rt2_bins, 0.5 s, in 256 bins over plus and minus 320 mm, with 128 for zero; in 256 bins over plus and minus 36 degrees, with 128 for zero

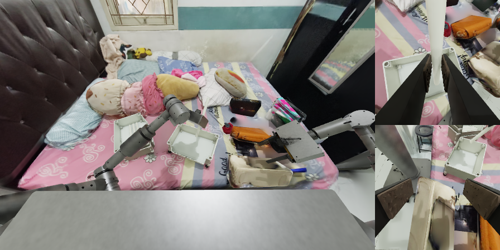R 345 -355 287, -2 71 -71, 100 4 0, 78. L 536 -75 267, 38 -44 -81, -62 -77 13, 14. Base. Head 0 49. Camera 82 -2 774, 66 -1 -75, -1 -100 0

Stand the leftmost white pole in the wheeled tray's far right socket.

0 128 128 128 128 128 128 0 131 81 126 124 79 89 230 128 128 128 128 128
